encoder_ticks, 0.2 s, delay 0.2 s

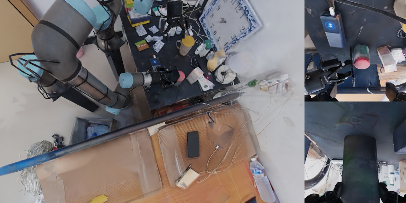R joints 111 -48 116 -222 -55 -20, 519 289 293, 47 80 -37, -87 48 -6, 69. L joints 116 -101 131 -147 -127 49, 409 391 427, 60 -38 -71, 53 85 0, 87. Camera 623 -97 1041, -12 24 -96, 73 68 8
3313,1504,3373,-475,1427,1821,69,3368,896,3542,370,603,2607,87

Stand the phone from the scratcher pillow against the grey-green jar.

3314,1506,3362,-459,1432,1818,29,3368,896,3542,370,603,2607,87
